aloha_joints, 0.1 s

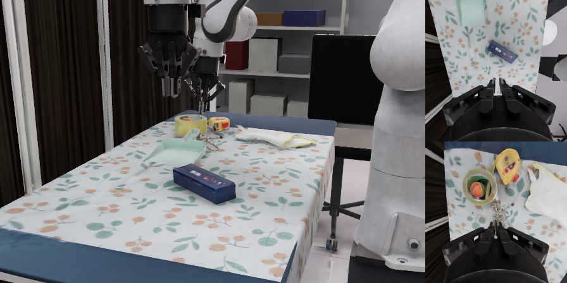R joints 32 19 -28 -128 21 149 22, 568 -208 105, 9 5 -99, -97 -21 -10, 1. L joints -11 -15 9 -142 3 126 40, 441 238 246, -1 0 -100, -100 -1 1, 12. Camera 15 1061 406, 36 -89 -28, -93 -38 0
[-0.186, -0.270, 0.150, -2.471, 0.050, 2.198, 0.705, 0.14, 0.553, 0.329, -0.482, -2.228, 0.361, 2.593, 0.376, 0.01]

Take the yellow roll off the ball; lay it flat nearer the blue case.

[-0.186, -0.270, 0.150, -2.471, 0.050, 2.198, 0.705, 0.14, 0.493, 0.396, -0.495, -2.127, 0.343, 2.490, 0.428, 0.01]
